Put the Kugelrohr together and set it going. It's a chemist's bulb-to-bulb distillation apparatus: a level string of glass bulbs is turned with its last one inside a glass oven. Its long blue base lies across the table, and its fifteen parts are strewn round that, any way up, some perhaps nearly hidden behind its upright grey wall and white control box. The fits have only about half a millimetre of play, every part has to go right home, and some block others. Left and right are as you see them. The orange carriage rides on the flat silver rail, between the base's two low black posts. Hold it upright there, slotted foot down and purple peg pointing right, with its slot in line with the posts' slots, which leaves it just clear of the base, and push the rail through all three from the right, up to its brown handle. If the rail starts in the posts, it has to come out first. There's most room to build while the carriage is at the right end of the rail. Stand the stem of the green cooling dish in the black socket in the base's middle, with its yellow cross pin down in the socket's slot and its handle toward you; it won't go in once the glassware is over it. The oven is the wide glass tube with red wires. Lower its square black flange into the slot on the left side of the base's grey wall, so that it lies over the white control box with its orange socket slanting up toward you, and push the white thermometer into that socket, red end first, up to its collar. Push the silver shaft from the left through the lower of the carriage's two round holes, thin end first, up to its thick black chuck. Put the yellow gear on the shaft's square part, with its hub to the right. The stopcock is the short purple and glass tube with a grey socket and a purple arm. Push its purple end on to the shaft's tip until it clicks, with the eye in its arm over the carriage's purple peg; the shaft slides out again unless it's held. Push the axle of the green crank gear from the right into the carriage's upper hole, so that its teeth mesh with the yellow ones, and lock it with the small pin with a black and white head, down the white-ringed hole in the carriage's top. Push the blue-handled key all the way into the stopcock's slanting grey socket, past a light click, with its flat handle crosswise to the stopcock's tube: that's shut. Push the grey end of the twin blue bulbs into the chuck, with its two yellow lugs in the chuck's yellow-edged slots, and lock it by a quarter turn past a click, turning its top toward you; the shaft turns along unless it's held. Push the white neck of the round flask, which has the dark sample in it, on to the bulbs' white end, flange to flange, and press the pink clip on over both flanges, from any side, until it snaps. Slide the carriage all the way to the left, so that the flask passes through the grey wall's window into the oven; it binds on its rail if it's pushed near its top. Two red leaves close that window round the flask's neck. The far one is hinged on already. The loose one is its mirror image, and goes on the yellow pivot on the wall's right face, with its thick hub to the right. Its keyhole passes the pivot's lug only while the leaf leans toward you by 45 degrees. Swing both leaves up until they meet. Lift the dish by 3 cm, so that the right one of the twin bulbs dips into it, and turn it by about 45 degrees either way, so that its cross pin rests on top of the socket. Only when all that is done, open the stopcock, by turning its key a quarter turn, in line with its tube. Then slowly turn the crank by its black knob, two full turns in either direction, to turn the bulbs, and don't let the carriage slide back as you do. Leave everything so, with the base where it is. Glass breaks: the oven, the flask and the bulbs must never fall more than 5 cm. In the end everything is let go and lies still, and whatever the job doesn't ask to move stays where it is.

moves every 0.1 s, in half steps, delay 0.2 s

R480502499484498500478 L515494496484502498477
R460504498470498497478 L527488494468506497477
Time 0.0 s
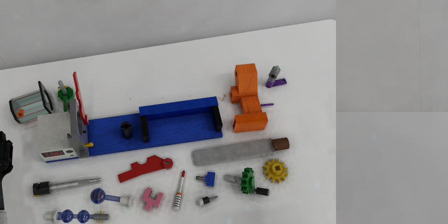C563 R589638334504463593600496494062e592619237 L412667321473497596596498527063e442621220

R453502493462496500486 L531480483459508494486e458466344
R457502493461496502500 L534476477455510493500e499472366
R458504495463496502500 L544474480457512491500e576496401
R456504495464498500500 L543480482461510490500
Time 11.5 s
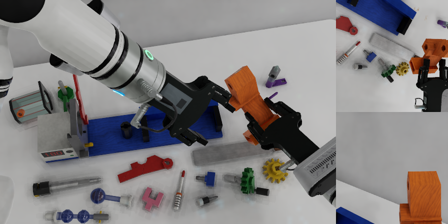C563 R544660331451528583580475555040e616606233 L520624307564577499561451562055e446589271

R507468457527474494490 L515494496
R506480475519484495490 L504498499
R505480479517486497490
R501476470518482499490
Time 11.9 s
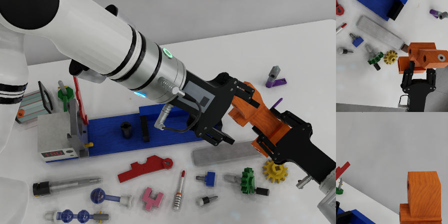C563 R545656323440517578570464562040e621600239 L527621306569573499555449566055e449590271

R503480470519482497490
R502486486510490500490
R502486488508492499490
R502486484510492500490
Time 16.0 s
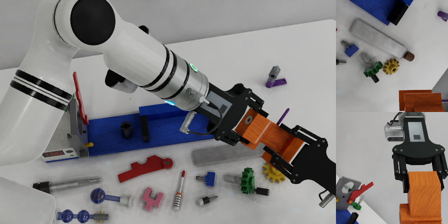C563 R546649312425504566555449566040e622598242 L536638311569572497555450567044e455593270

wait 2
R500500500500500500514
R500500500500500500513
R512498488500500500511
R523502479
R521506481
R519508485
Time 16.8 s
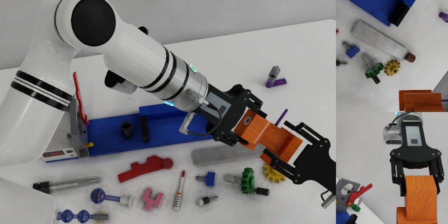C563 R547648311425502566555449566051e623597242 L535639312569573497555451568044e455593270

R519506485
R521506485
R516506488
R514508488
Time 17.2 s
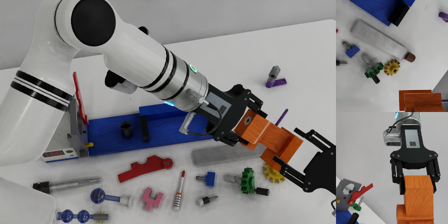C563 R550648308425502566555449566052e624596240 L535638312569572497555450567044e455593270

R514506488
R516506488
R514506490
R509508493
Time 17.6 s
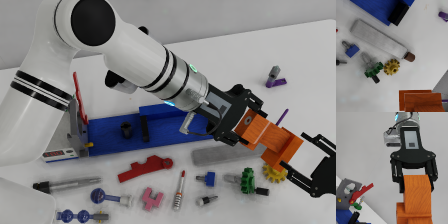C563 R553648306425502566555449566052e625596238 L535638311569572497555450567044e455593270

R505508497
R502506498
R502506498
R502506498
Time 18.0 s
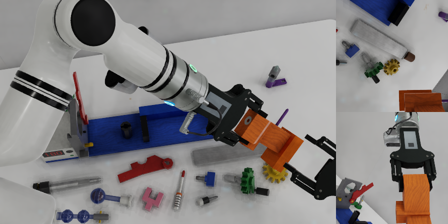C563 R554648305425503566555449566052e625595238 L535638311569572497555450567044e455593270

R502506498
R502504498
hold
hold
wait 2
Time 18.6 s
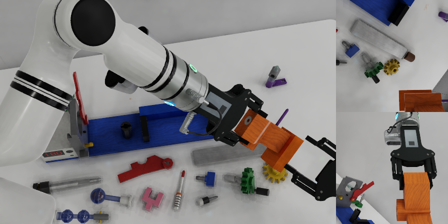C563 R554649305425503566555449566052e625595237 L535638311569572497555450567044e455593270

R500506502489508504486 L479500507506506513490
R499510504476518510486 L457502516514514525490
R501512506472524512491 L444502524518516529490
R503512507472526512500 L444502524517514531490
R501512506472526512500 L444500524517514531490
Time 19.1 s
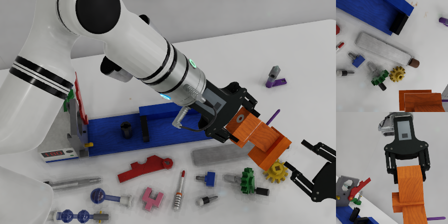C563 R554650305430508571562459566039e626594235 L530638313561579497564452560044e455589272

R501512506472524512500 L446500524518514529490
R503512505472524514500 L443502526516514529490
R503512505474526514500 L444500524515516531490
R501512504474526514500 L443500526517514531490
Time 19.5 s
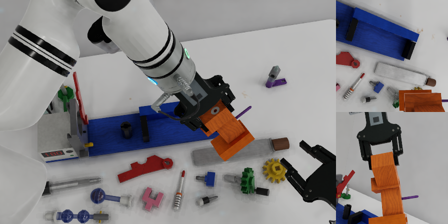C563 R554653306443518580577478560038e627593227 L520639317543590502579461547044e455581276

R497512506472524514500 L443500526518514529490
R497512506472524514500 L442500523518514529490
R497512504471526516500 L444498524517514531490
R497512504471526516500 L444498524517516531490
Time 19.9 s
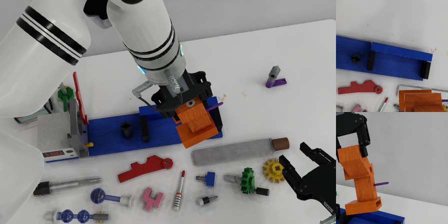C563 R555656307455530584587495548038e625594218 L509639321524597509591474533044e456576277

R497512504471526516500 L443498526518514529490
R495512503471526518500 L441498525518514529490
R493510503471528520500 L442498523518514529490
R497510506471528518500 L465498515509508518490
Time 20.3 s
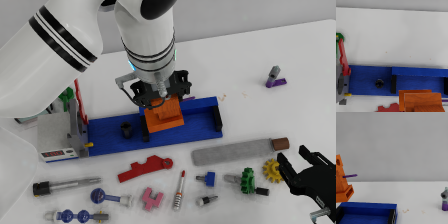C563 R555659308468544584594509532038e619598210 L498639325506598519598491520044e456573278

R497512506473526516500 L485500508503502507490e496490501
R497512506474524514500 L493500505
R495512505472524514500 L495498505
R495510507474524514500 L495498505
